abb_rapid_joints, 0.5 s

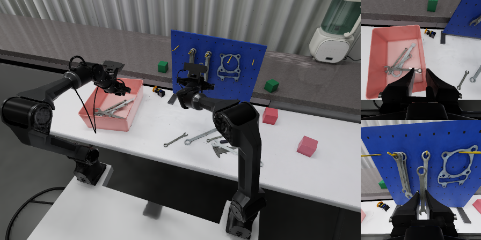R joints 49 111 -78 81 -49 -61, 457 -16 245, 98 0 -22, 0 -100 0, 11. L joints 0 68 -50 -1 41 -3, 298 300 204, 57 1 -82, 1 -100 -1, 26. Camera -303 -180 765, 66 22 -72, 32 -95 0
T_ROB_R: MoveAbsJ [49.2,110.7,-77.7,81.0,-48.6,-60.6], vmax, fine, tool0;
T_ROB_R: g_MoveTo 10.6;
T_ROB_L: MoveAbsJ [-0.3,68.1,-49.6,-0.6,41.4,-3.4], vmax, fine, tool0;
T_ROB_L: g_MoveTo 26.1;

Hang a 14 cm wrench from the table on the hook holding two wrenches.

T_ROB_R: MoveAbsJ [48.9,109.3,-79.0,79.2,-50.7,-60.8], vmax, fine, tool0;
T_ROB_R: g_MoveTo 0.0;
T_ROB_L: MoveAbsJ [-0.6,68.3,-49.6,-0.7,41.3,-3.8], vmax, fine, tool0;
T_ROB_L: g_MoveTo 26.4;
